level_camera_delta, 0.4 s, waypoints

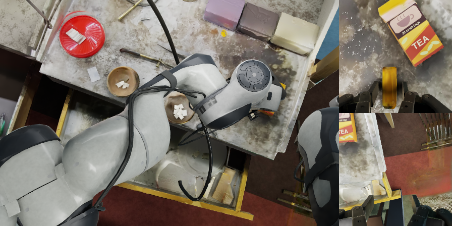R 367 817 76, -6 99 -12, 88 0 -48, 66. L 218 955 252, 14 99 8, 49 0 -87, 43. Camera 968, 0 97 23, 100 0 0

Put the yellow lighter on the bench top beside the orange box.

R500500500500500500499 L501479499500501500501
